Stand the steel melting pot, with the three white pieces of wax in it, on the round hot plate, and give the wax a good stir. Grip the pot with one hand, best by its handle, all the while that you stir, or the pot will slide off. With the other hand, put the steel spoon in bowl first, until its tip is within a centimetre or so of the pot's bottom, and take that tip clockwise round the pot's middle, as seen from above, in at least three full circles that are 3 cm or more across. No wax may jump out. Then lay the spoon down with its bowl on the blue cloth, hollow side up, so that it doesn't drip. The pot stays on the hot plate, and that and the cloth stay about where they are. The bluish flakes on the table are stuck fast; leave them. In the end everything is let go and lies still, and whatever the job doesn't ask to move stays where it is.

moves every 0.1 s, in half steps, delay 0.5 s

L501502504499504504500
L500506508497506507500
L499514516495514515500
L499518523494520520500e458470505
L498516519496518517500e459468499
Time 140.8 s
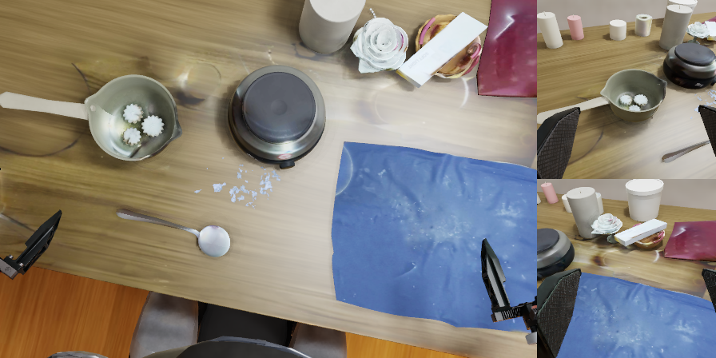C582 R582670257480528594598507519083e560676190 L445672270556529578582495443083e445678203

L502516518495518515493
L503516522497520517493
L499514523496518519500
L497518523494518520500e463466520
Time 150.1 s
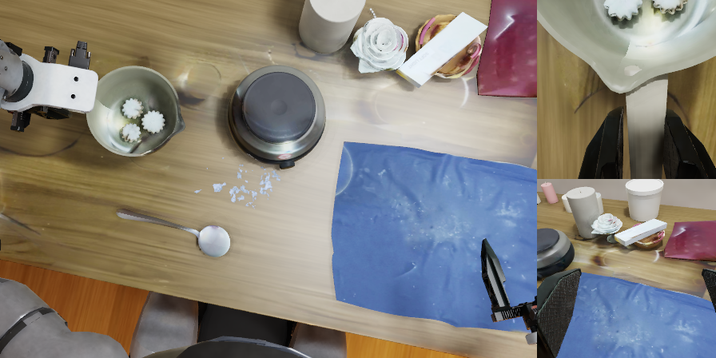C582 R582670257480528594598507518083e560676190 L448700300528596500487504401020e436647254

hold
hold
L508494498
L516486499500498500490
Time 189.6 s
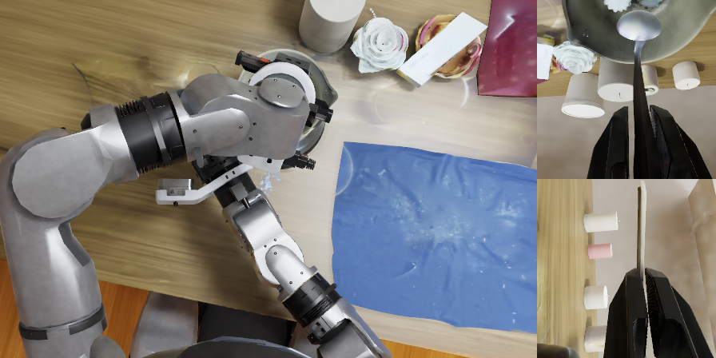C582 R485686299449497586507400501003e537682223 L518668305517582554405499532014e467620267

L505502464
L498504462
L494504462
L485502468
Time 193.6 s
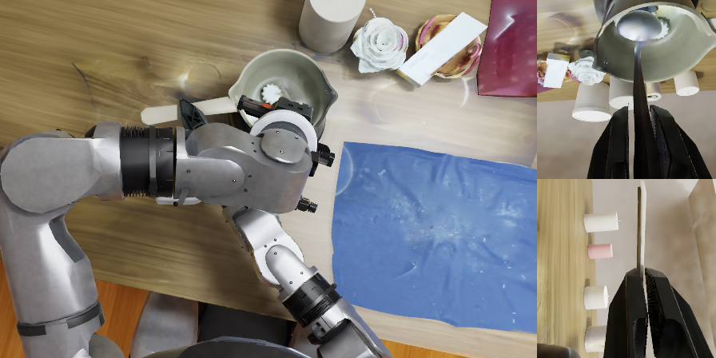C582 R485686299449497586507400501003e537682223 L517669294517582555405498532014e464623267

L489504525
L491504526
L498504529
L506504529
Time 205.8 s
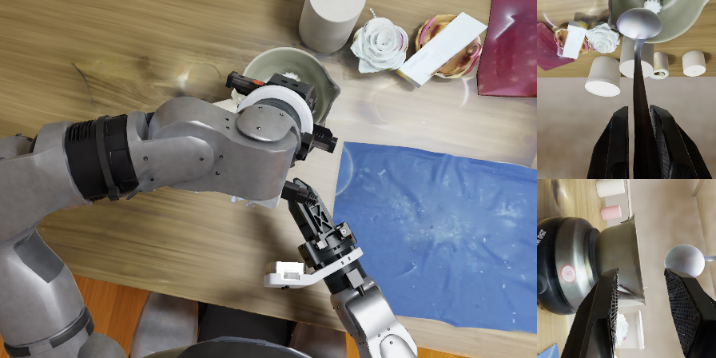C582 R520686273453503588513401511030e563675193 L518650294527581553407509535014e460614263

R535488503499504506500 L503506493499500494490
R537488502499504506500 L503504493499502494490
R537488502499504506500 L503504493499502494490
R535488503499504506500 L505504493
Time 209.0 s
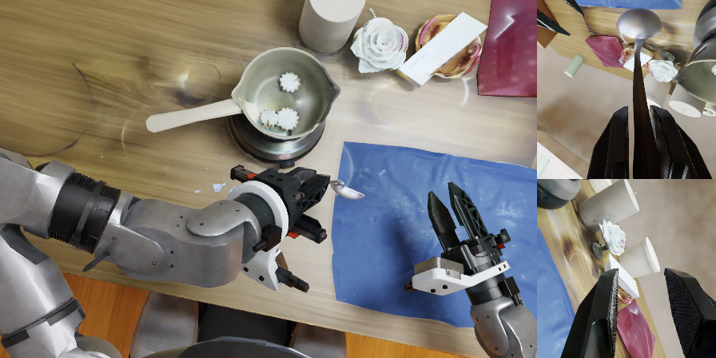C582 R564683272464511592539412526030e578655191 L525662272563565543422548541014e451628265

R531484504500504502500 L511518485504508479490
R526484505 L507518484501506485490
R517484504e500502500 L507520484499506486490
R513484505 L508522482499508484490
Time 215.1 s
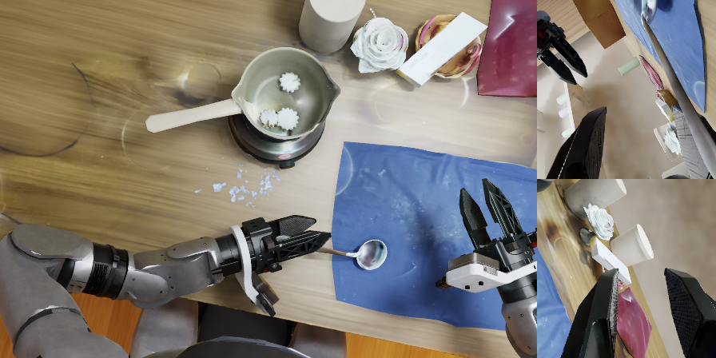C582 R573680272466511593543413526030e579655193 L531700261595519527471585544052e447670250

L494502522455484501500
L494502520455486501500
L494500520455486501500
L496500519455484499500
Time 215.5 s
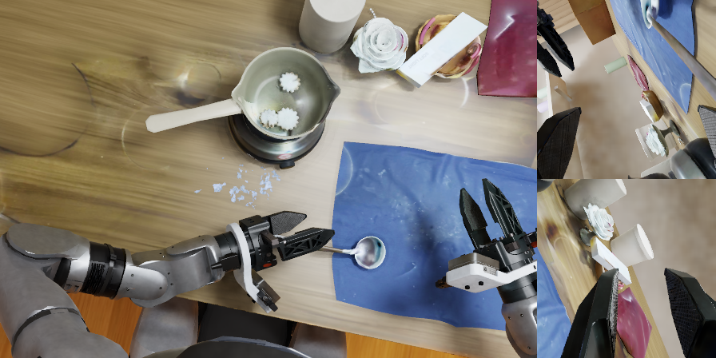C582 R573680272466511593543413526030e579655193 L529701262593524529467590528081e446669250

L494500522455484499500
L496498521455484499500
L494498522455486501500
L496496521457484501500
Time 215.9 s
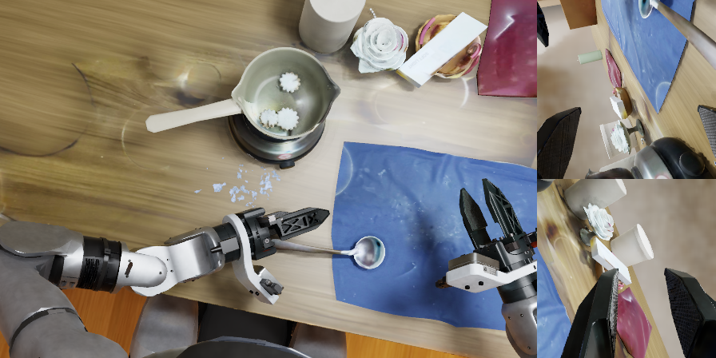C582 R573680272466511593543413526030e579655193 L528703266589534530465594500081e445667250

L494498522457484501500e497500497
L493498524457484501500e497502497
L485494517467488499500
L478486511477492497500
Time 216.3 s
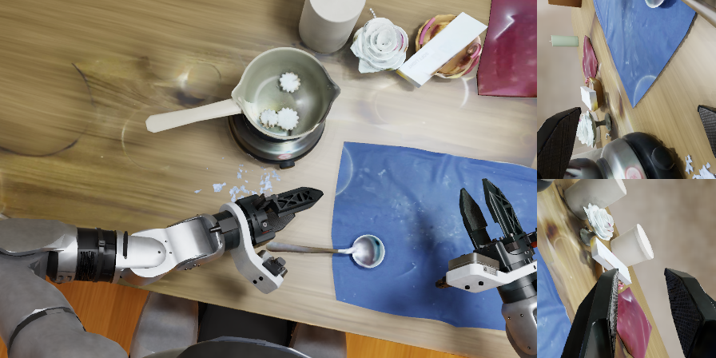C582 R573680272466511593543413526030e579655193 L526704269586543529465589471081e444666251

L470484504483494497500
L480482500487498497500
L487476497493502497500
L489470494495506497500
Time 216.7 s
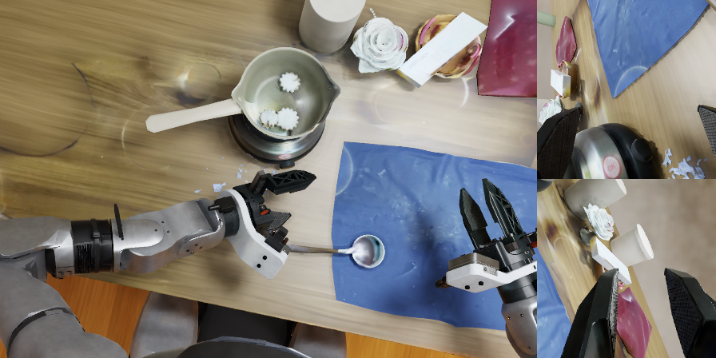C582 R573680272466511593543413526030e579655193 L524706271582551525467578447081e443666250

L486466491497508497500
L486462491499508496500
L488462490499508496500
L488462490499510496500
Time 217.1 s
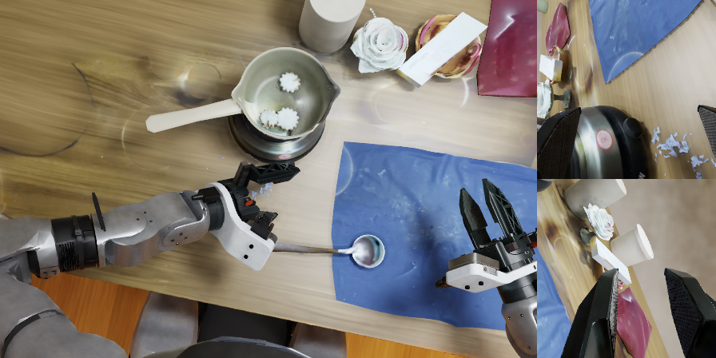C582 R573680272466511593543413526030e579655193 L519705272581554523469573439081e440663249

L490466492499508496500
L492464493502508498500
L496460493500510498500
L494458491500512498500
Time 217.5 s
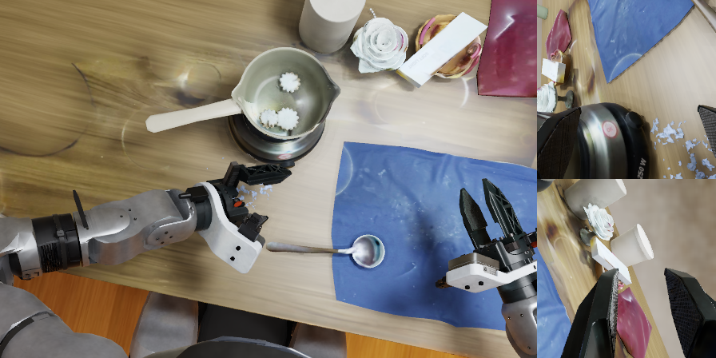C582 R573680272466511593543413526030e579655193 L516701270582554519466572439081e436659249

L497468495499508496500
L500478498
L504486501
L503490503
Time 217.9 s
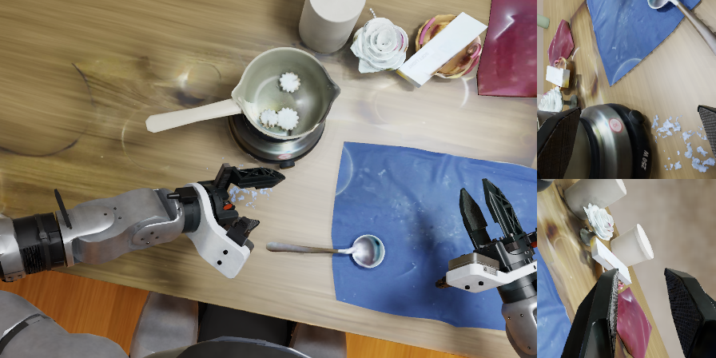C582 R573680272466511593543413526030e579655193 L513696269582555515463572441081e434655248

L501490506
L501490506
L501492504
L501496504
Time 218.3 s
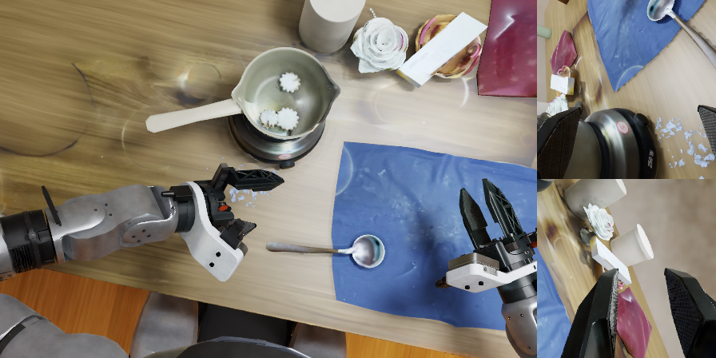C582 R573680272466511593543413526030e579655193 L513693267583554511461571442081e432652248

hold
hold
hold
hold
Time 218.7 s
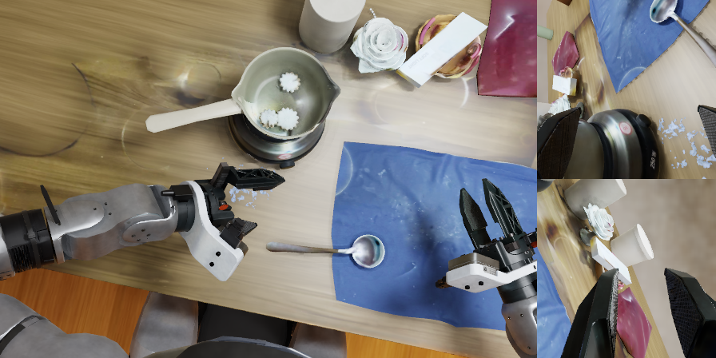C582 R573680272466511593543413526030e579655193 L513692267584553511462572442081e432652248

hold
hold
hold
hold
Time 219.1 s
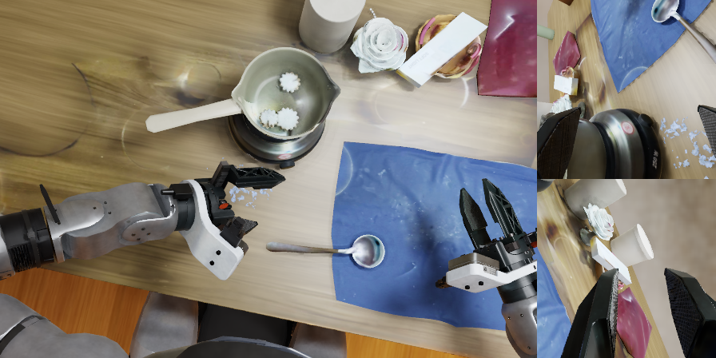C582 R573680272466511593543413526030e579655193 L513692268584553511462572442081e432651248

hold
hold
hold
hold
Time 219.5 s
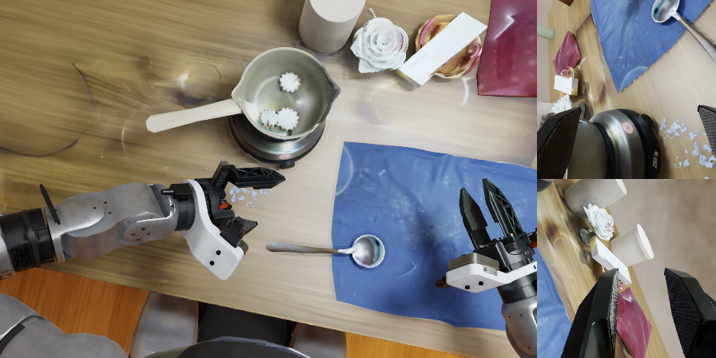C582 R573680272466511593543413526030e579655193 L513691268584553511462572442081e432651248

hold
hold
hold
hold
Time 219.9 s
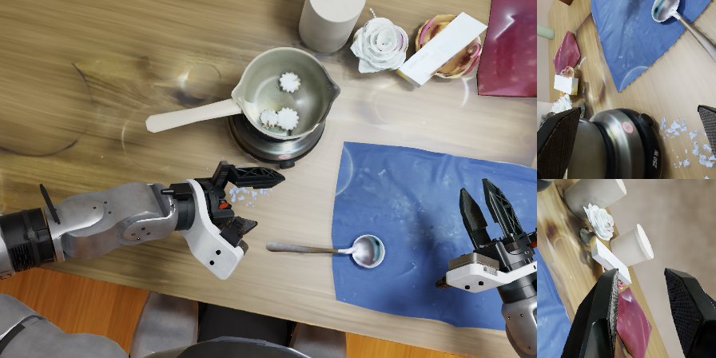C582 R573680272466511593543413526030e579655193 L513692268584553511462572442081e432651248

done
